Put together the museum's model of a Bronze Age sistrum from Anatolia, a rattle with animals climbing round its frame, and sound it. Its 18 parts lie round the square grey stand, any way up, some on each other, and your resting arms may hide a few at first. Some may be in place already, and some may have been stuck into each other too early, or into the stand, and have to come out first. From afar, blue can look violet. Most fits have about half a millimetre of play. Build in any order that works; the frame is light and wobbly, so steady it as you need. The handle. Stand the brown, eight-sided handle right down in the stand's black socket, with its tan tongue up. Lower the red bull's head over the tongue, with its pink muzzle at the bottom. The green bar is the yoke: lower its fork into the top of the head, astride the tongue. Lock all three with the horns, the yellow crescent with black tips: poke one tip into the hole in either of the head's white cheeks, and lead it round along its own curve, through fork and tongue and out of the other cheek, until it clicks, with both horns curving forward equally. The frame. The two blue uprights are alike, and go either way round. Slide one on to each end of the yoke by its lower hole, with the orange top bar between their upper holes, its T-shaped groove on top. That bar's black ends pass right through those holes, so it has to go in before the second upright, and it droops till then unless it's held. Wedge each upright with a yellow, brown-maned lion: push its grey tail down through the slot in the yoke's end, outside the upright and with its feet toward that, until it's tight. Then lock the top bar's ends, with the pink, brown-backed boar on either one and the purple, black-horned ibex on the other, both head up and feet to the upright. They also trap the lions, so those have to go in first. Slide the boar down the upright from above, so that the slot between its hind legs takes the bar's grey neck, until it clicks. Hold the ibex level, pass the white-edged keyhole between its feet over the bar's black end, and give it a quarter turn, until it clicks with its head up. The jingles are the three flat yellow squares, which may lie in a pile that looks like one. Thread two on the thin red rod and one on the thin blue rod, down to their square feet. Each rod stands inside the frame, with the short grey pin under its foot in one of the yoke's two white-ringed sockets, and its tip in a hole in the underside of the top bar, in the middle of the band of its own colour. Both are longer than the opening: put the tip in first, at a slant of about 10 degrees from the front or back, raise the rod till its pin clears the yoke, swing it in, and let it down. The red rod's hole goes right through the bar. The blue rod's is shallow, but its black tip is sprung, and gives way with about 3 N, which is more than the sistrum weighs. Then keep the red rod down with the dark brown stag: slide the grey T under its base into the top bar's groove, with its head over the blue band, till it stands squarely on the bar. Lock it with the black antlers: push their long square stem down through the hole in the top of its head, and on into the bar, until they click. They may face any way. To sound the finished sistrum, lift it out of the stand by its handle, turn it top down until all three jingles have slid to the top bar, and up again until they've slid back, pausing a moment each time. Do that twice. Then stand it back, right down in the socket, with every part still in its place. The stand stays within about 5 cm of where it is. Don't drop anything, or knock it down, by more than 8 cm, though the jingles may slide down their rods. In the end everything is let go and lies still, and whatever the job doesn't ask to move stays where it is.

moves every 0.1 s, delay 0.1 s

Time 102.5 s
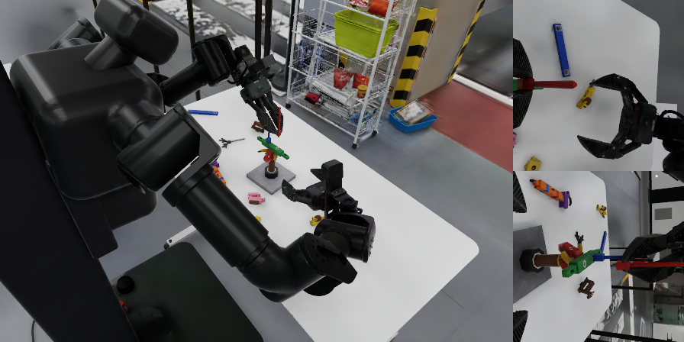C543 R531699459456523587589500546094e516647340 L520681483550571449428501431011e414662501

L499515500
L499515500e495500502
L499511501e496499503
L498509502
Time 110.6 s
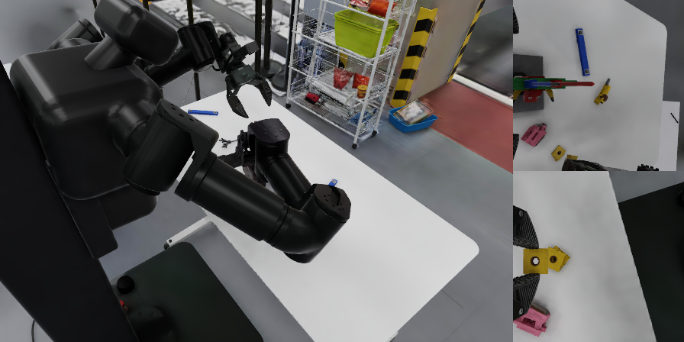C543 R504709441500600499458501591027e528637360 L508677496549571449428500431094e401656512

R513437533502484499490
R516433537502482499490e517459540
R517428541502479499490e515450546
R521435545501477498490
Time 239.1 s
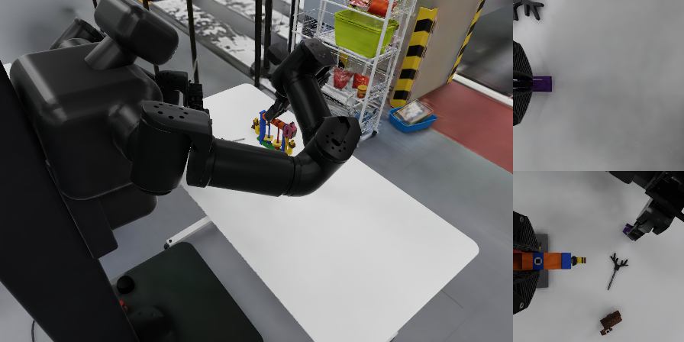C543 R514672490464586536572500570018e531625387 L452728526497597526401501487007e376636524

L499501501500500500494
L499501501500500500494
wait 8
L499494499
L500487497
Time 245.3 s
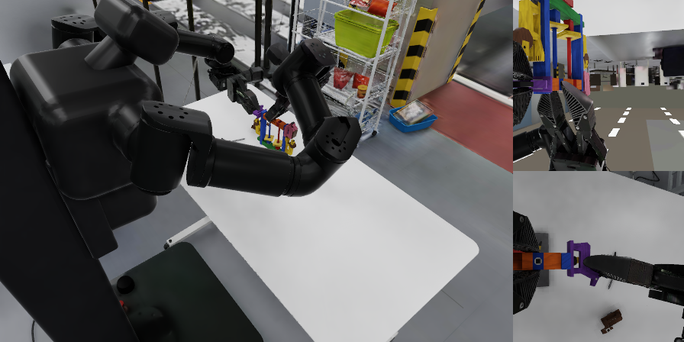C543 R514672490465586537572500569018e531625387 L504671500548503412499400496007e422624525

L499499500513500486494
L499499500515500484494
L499499500515500484494
L499499500515501485494
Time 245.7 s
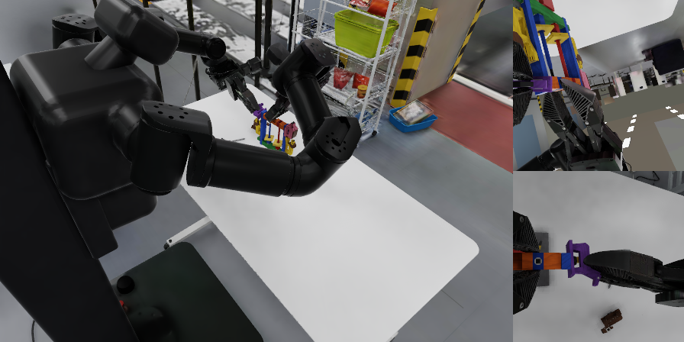C543 R514672490465586537572500569018e531625387 L504671500550510414478405477007e411623529

L499500500515500485494
L498500500515500484494
R498500499 L498500500515500484494
R498500499 L498500499515500485494
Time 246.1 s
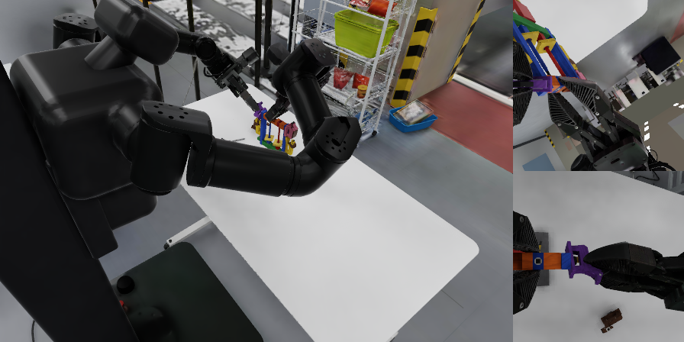C543 R514672490465586537572500569018e531625387 L504671500552517416458420458007e401622531

L498500499515500485494
L498500500515501485494
L499500499514501485494e481506498
L499500500514500485494e480507497
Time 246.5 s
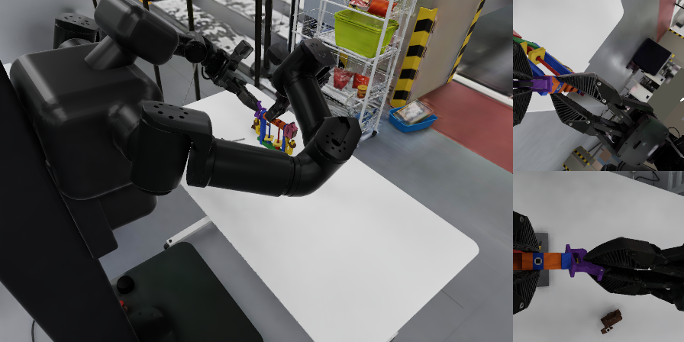C543 R514672490465586537572500569018e531625387 L504671500557523421440446441007e392622531

L499500500514499485494
L499500500515500485494
L499500500515500484494
L499500500515500484494
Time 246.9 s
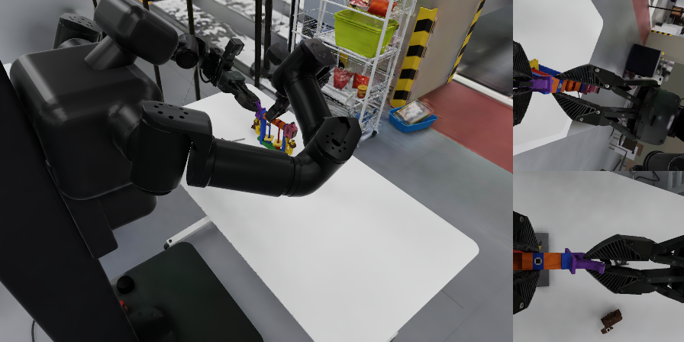C543 R514672490465586537572500569018e531625387 L504671500562526426432471433007e386624531

L499500500515500485494
L499500500511500489494
L499500500508500492494
L499500500504500495494
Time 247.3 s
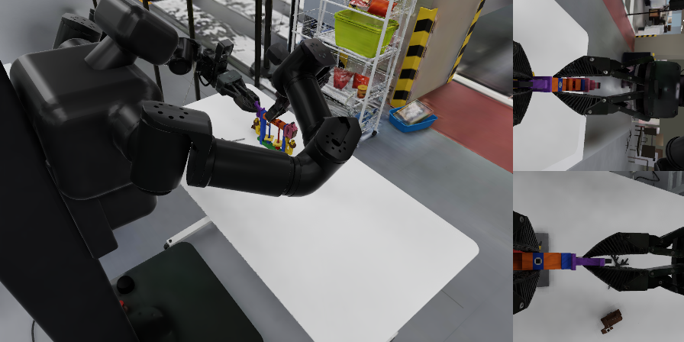C543 R514672490465586537572500569018e531625387 L504671500567527430428497430007e382624530

hold
hold
hold
hold
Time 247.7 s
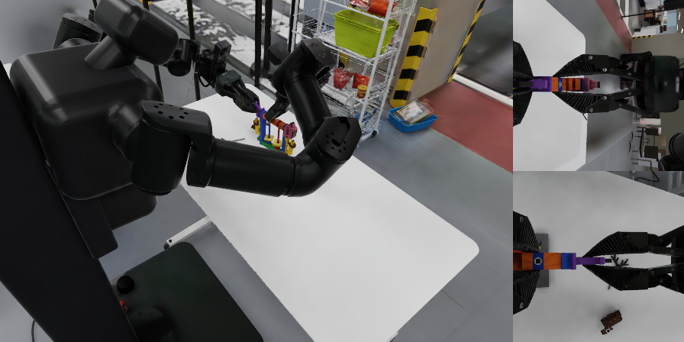C543 R514672490465586536572500569018e531625387 L504671500567526431428500430007e382625530

R500500500500500500520 L500500501501499500514
R500500500500500500520 L500500501500499500512
R500499501500500500517 L499500500500500500509
R502496502500500499507
R503497502
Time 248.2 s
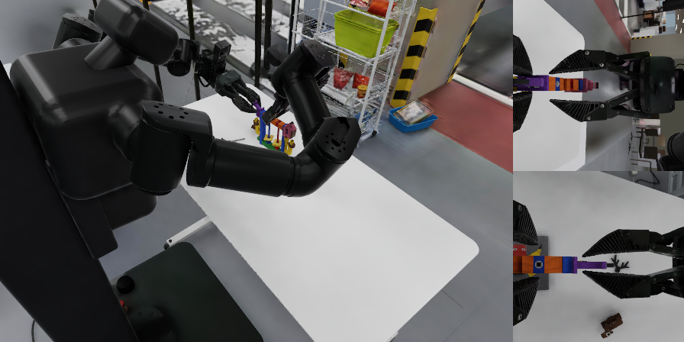C543 R513673490464586536572501570035e531626388 L504671500568526431428501430017e381625530

R503499501
hold
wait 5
R502494498 L496499504
R505488495 L492497509
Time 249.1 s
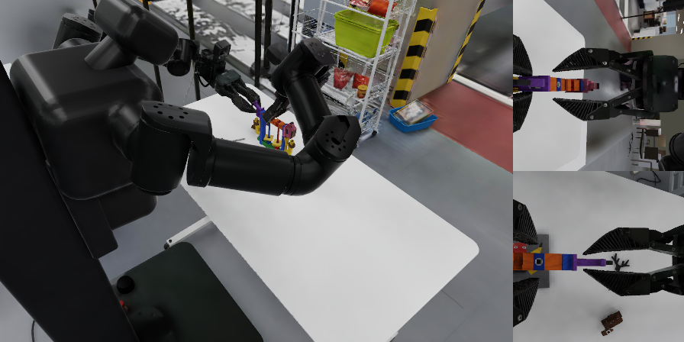C543 R514672490465587536572501570036e532625387 L504671500568526431429501430017e381624530

R509480489502500500500 L485495517500500501500
R510473485503499500500 L480494524501499502500
R502482475510495497527 L487505534505495508511
R493495467518492494527 L496516538509493513511
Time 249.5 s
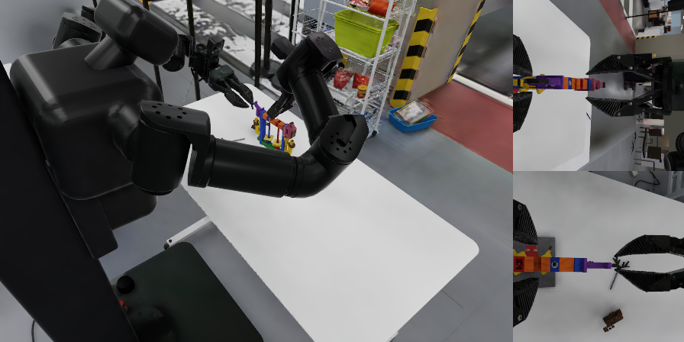C543 R517665485465585538570497571039e533623379 L497671508567531433429499429018e378621530

R483511455522489493520 L504527542513490519508
R478516450526486492507 L509535546515488524500
R478518450524487493500 L512535544515488525500
R482517453521489494500 L513536544515488524500
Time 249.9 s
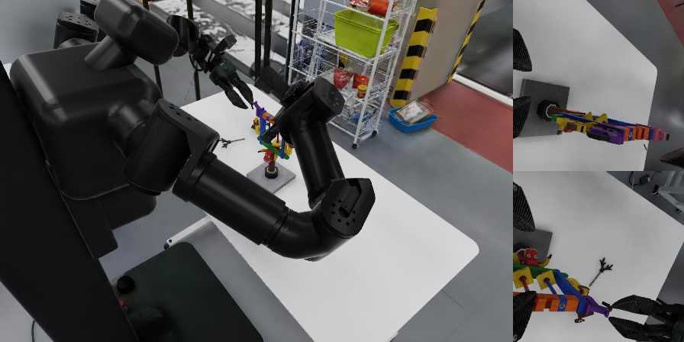C543 R510668468465572560555463575062e528629346 L498686526561563452443493418027e382618531

R483515458520490494500e471478437 L512538545516488525500e551506502
R484517459518491495500e476474453 L512539545516488526500e562508498
R488514468513493496500 L514533538513489522500
R494512476508495497500 L512531535512490520500
